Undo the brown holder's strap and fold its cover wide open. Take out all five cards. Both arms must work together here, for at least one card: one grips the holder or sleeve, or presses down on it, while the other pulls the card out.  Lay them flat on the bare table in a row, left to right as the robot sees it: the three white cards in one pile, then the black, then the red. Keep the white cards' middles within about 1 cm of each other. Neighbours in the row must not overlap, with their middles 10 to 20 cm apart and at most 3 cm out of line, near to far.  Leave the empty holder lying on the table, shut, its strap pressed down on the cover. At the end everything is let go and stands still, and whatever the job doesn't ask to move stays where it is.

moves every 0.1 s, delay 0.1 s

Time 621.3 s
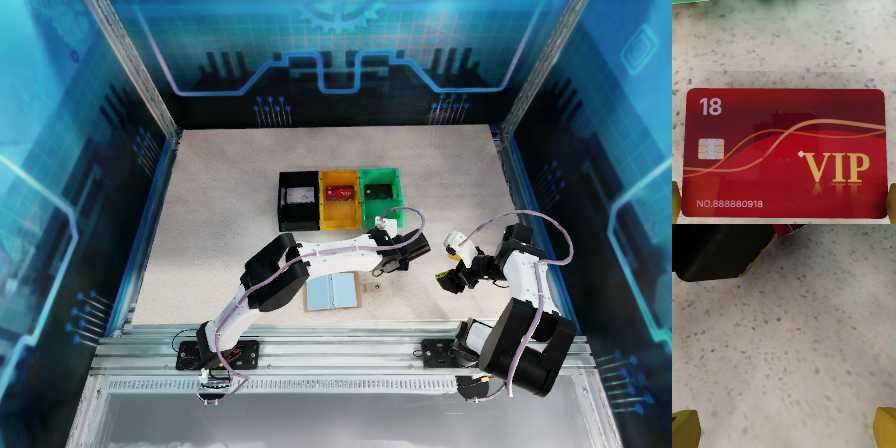C560 R570717343442574534558508581071 L535729358505587549600497495084

R502489511508499499500 L500504504506492503500
R502489510508499499500 L499505503505495503500
R501489510508499499500 L500504503505497503500
R501489510508499499500 L500503503505498503500
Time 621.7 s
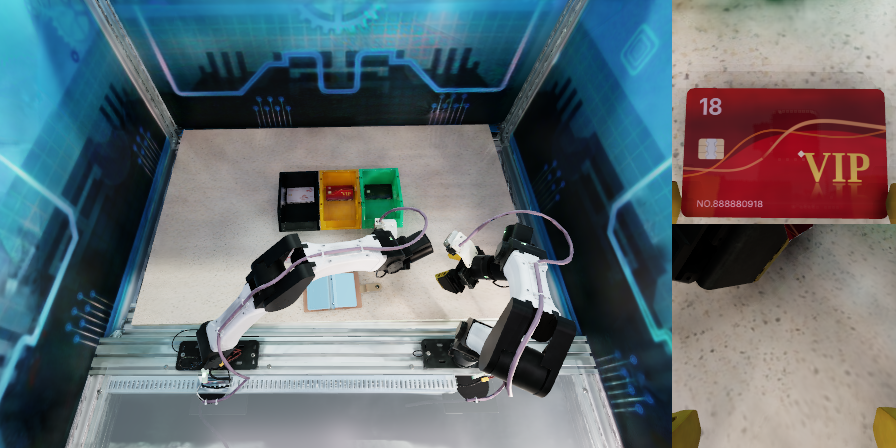C560 R570717343442573535558508581071 L535730358503587549600497499084

R501489510508499499500 L500502503505498503500
R501489510508499499500 L500502503505498503500
R502489510508499499500 L500502503505498503500
R501490510508499499500 L500502503505498503500
R501492508507499499500 L500502503505498503500
R500493507506499499500 L500501502505498503500
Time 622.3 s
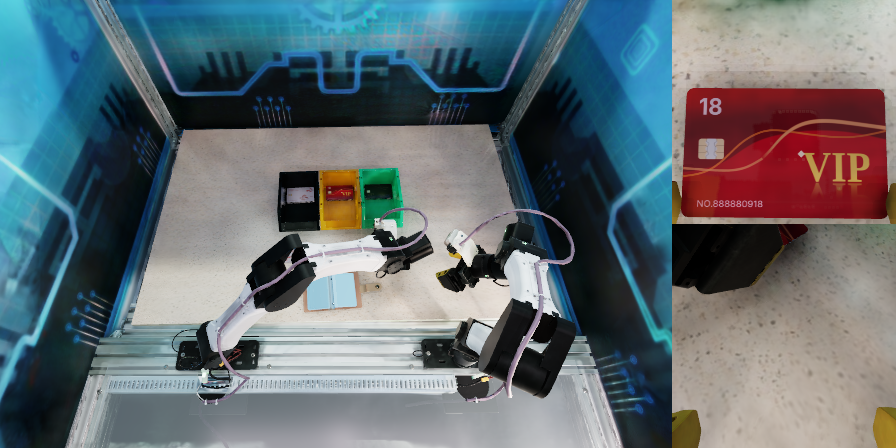C560 R570716344442573536558506581071 L534732358501586551600498500084

R500493507506499499500 L500498502504499502500
R500493507506499500500 L500496502
R500494507506499500500 L500496502
R500494507506499500500 L500497502
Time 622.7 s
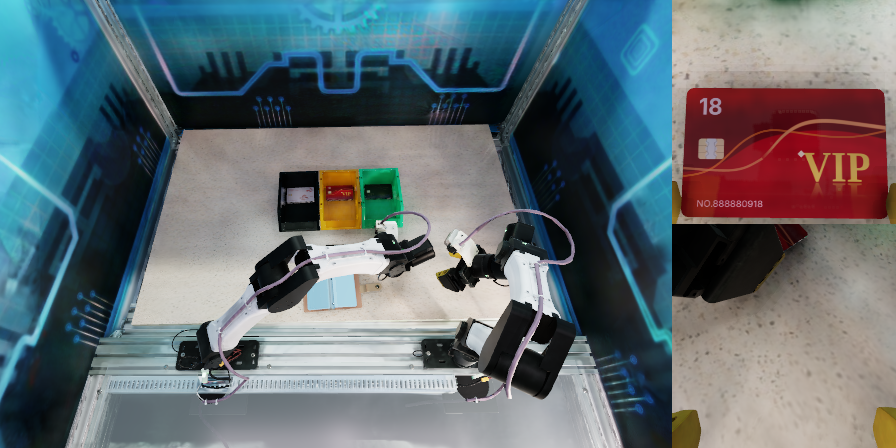C560 R570716344442573536558506581071 L535732358500585553600499500084

R500494507506499500500 L500497502
R500494507506499500500 L500498501
R500494507506499500500 L500498501
R500494506505499500500 L500498501
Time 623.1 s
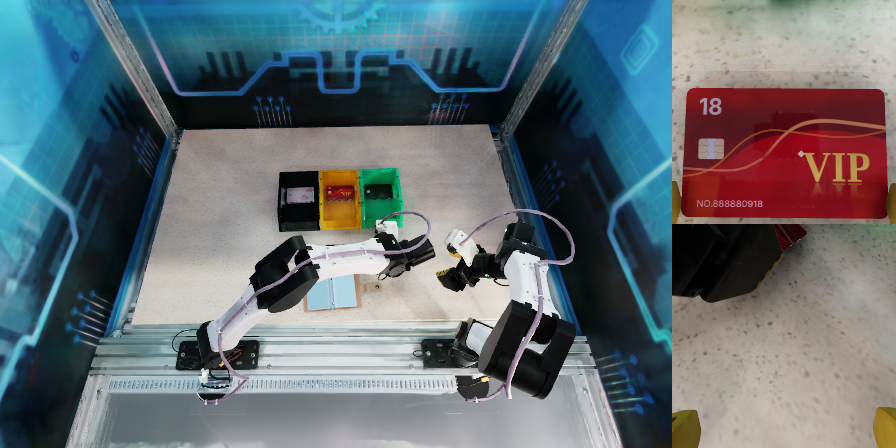C560 R570715344443573537558504581071 L535732358500585553600499501084

R499495504504499500500 L500498501
R499497503 L500498501
R499497502 L500498501
R499498502
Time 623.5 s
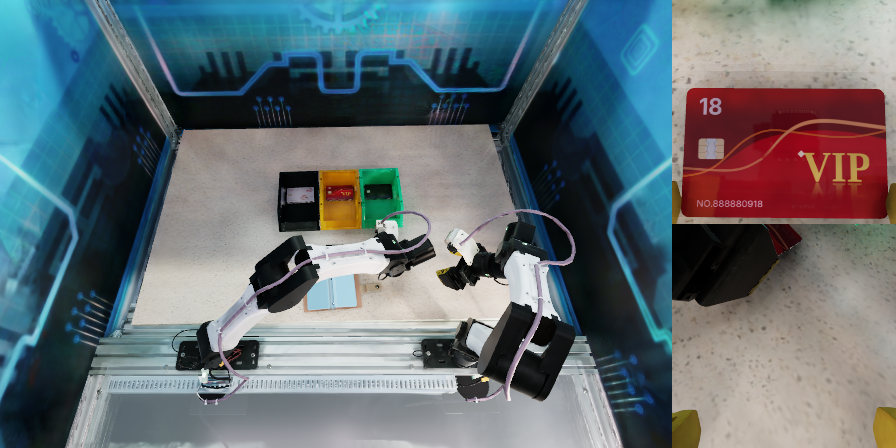C560 R570715345443572538558502582071 L535731359500584554600499501084

R499498501
R499498501
R498498501
R499498501
R499498501
R499498501 L500503500
R499498501 L501505500
R499498501 L502507500499500501500
R499498501 L503508500
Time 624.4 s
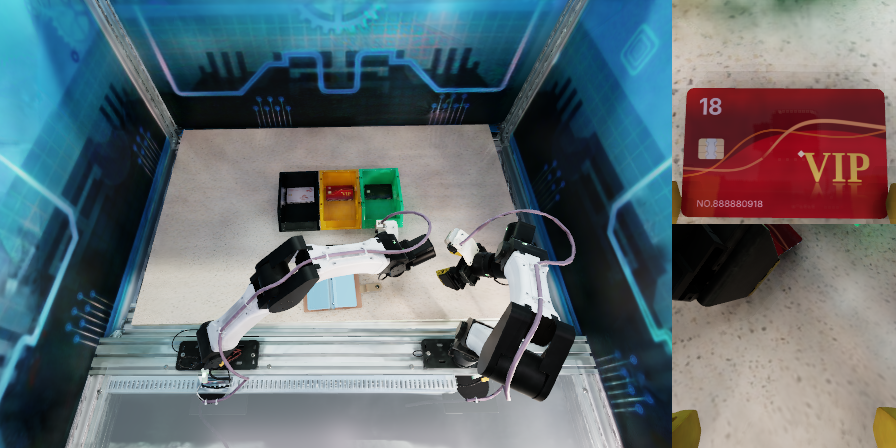C560 R570715345442572539557502582071 L535732359499585553600501501084

R499498501 L503508499
L502507498499500501500
L502507498
L503507499
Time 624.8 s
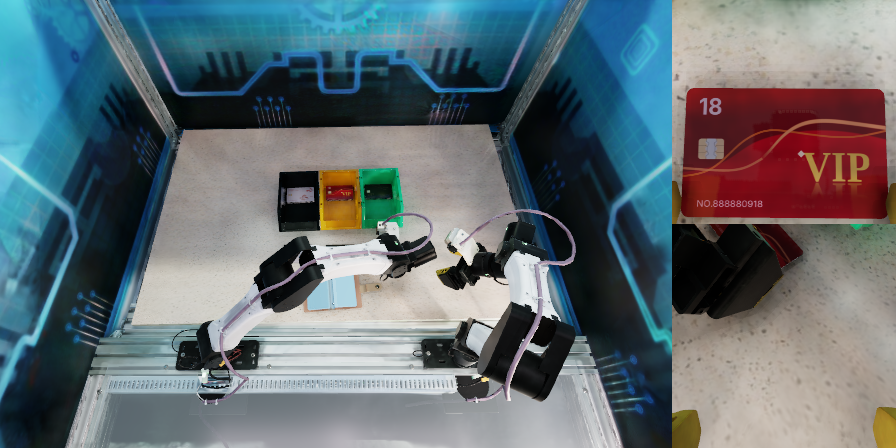C560 R570715345442572539557502582071 L536735359498585553600502501084

L501505499
L500504499
L500500500
hold
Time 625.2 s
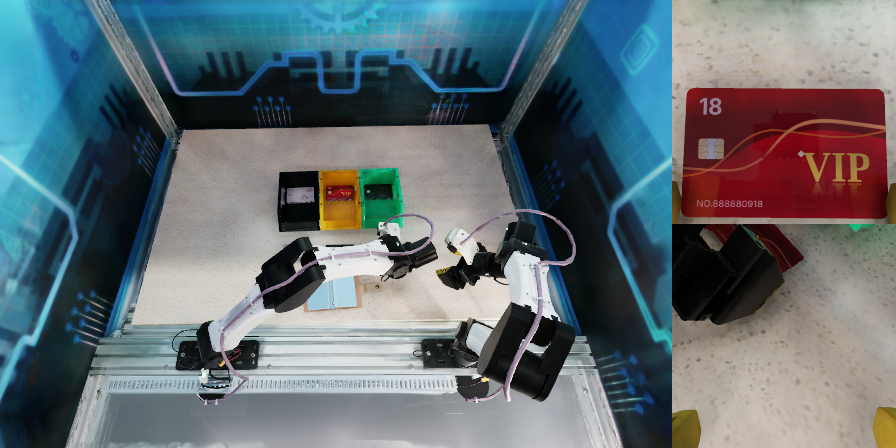C560 R570714345442572539557502582071 L536735359498585553600501501084

hold
hold
hold
hold
R500500500500500500469 L500501500500500500514
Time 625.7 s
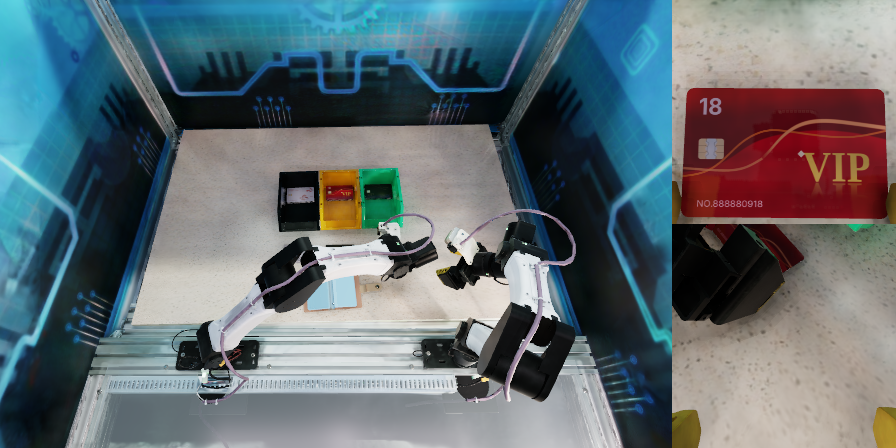C560 R570714345442572539557501582063 L536735359498585553600502501085

R500500500500500500469 L500501500500500500506
R500500500500500500484
hold
hold
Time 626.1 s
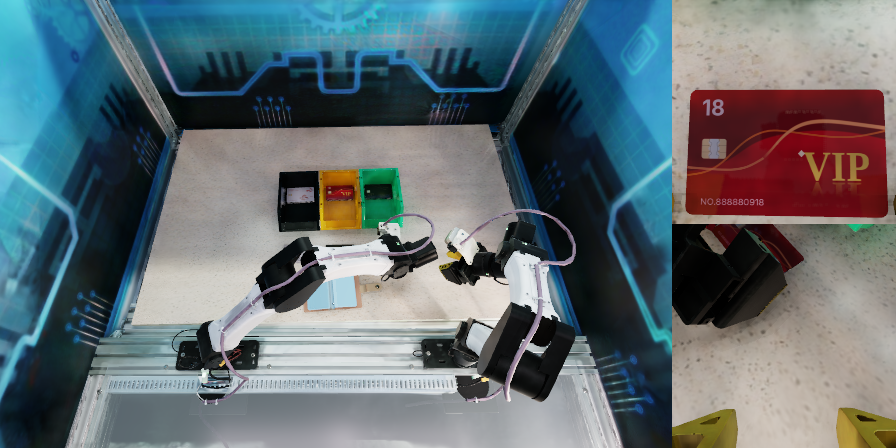C560 R570714345442572539557501582040 L536734359498585553600502501091

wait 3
L500492500
L500483500
L500475500
L500469500
L498466499
L497463499
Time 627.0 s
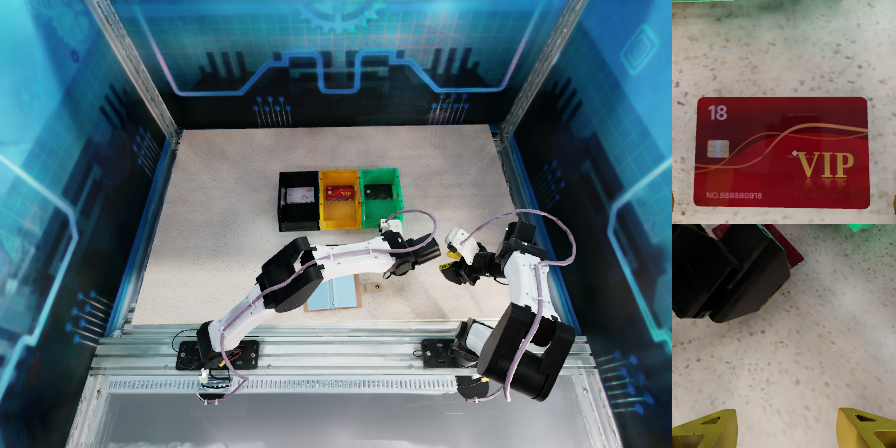C560 R570714345442572539557501582040 L537730359498585553600502501091

L486466494501504498500
L476469490502508497500
L468472487504515495500
L476471489506521490500
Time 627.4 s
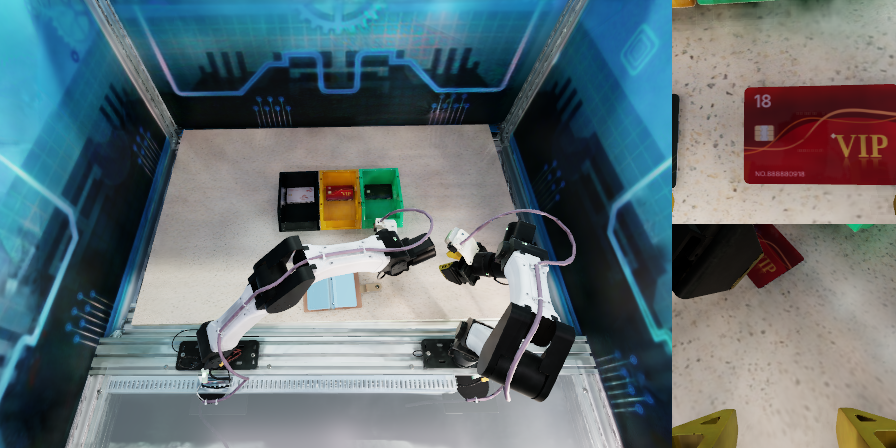C560 R570714345442572539557501582040 L525726354496585552599508494091

L484474492507525486500
L490478493507528484500
L492481493507530483500
L492482494507530483500
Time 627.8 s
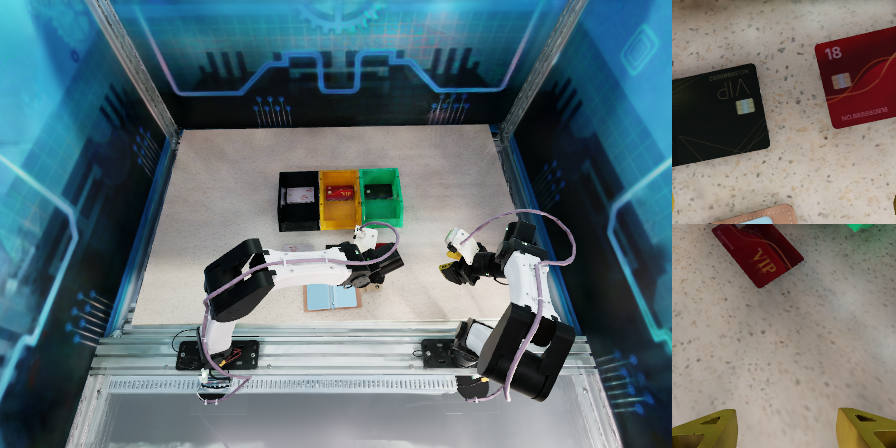C560 R570714345442572539557501582040 L515726349511584554596504474091

R488503497500498501500 L492480495508530483500
R475505495500495501500 L494479494508531482500
R462508491499490501500 L497479493508530483500
R457515486496488502500 L499479493508528483500
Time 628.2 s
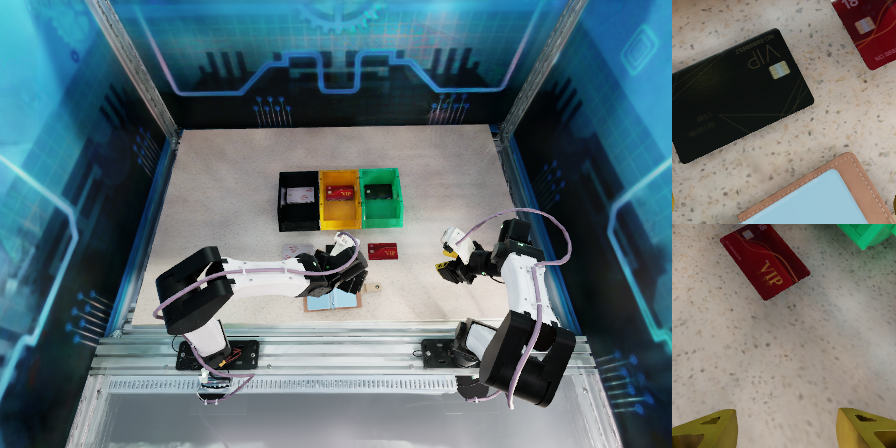C560 R564713345440571537551498586040 L504727346529581551588499452091

R463517487495489502500 L503479494508525484500
R465518488495489501500 L501480493507525485500
R464518489497488500500 L499480492507525485500
R465519490497488499500 L498480491507524485500
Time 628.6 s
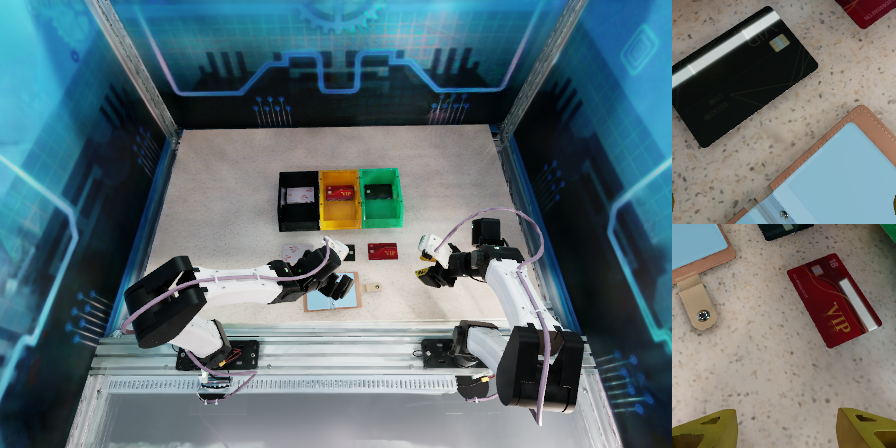C560 R550715341432569525534499594040 L498727343543578546577495436091

R465521490496488499500 L497481490508525485500
R465522492496488498500 L498481489508526485500
R468523492497489497500 L498482489509525486500
R468523493498489497500 L495482486510528485500
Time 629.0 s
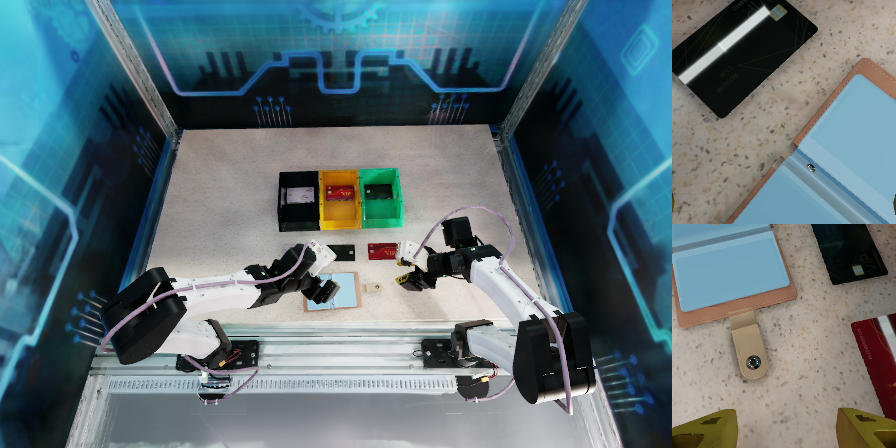C560 R535717337427567508512501599040 L491728341555575538564492423091

R469524494499490497500 L491482484510531484500
R473524495499491496500 L487483482511533484500
R477522498500493496500 L488483480512535483500
R488517502501497496500 L498483480511530485500
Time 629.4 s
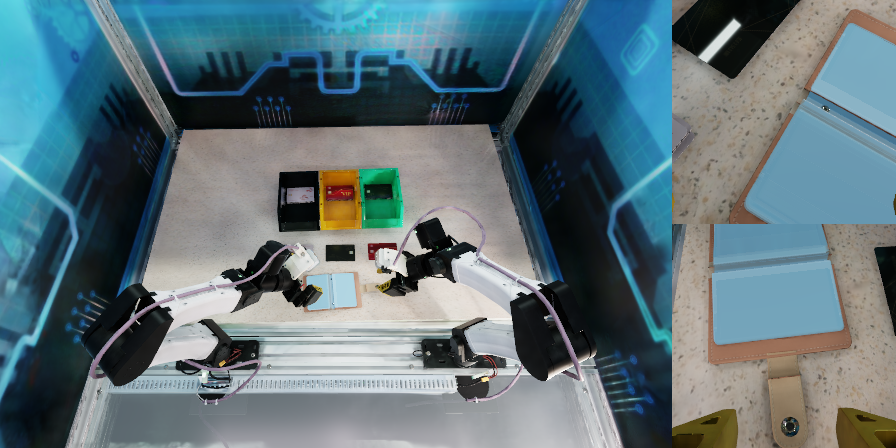C560 R525722333426567496498504600040 L481728339566569528547491412091

R492514504502499497500 L499484479510530486500
R495512506502500497500 L498485479510528487500
R495513504501499496500 L493488480509526488500
R497512503500500496500 L496490479507522489500
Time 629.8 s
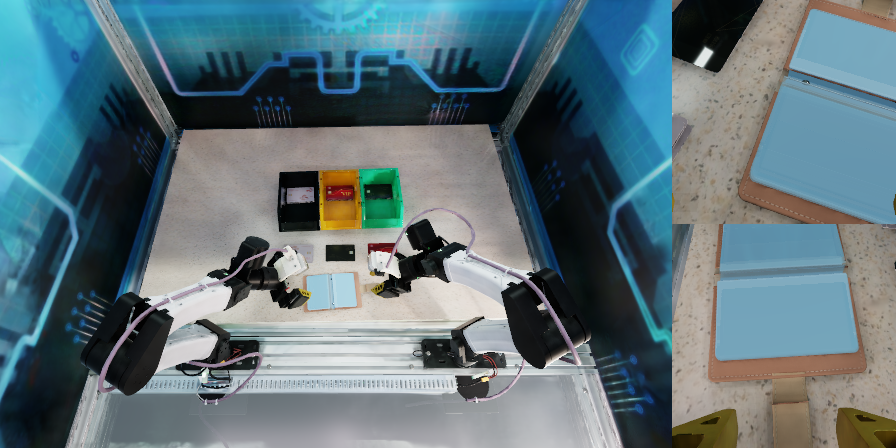C560 R523723333426567494495503600040 L478727337574564520531493405091

R498510504501500496500 L499492478506521490500
R499508505502501497500 L499493479505519490500
R499509504501501497500 L498495481504517491500
R499509503501501496500 L498494482504516491500
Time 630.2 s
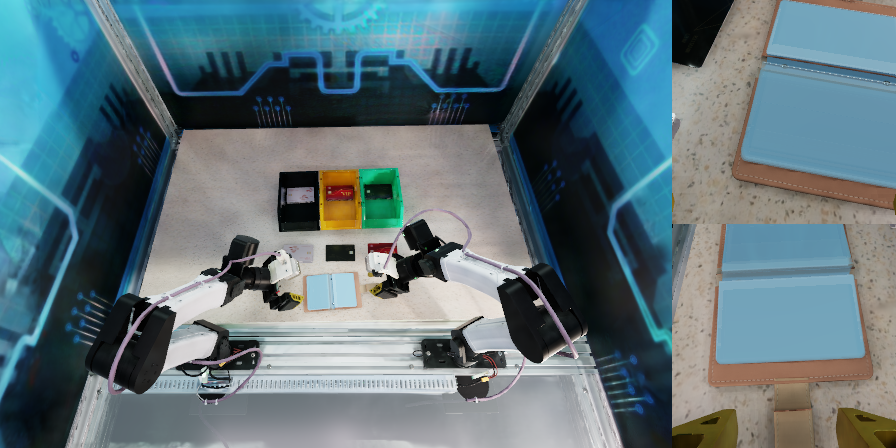C560 R522723333426567494494502600040 L475728335577562513521494402091

R499510503501500496500 L499493484504515490500
R499510503500501496500 L499491486505515490500
R500510504500501496500 L501489488505513490500
R500509504501501496500 L504486491505511490500
